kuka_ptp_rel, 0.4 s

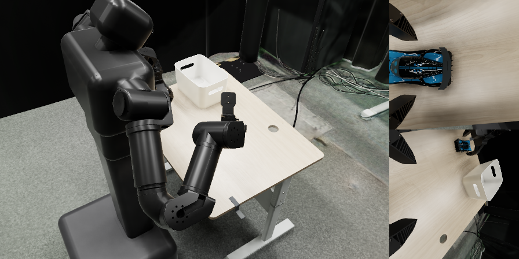R joints 22 -50 -18 -151 -32 60 41, 335 -182 217, 40 63 -66, 85 -52 1, 94. L joints -43 71 -86 -133 -23 54 -61, 276 279 12, 2 5 -100, -98 21 -1, 94. Camera -238 -900 1099, 37 61 -70, 85 -52 0

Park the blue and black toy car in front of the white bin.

R: GRIP(94.4)
L: PTP_REL {A1 -1.74, A2 1.99, A3 0.80, A4 -3.69, A5 -0.28, A6 1.19, A7 -3.15}
L: GRIP(94.1)
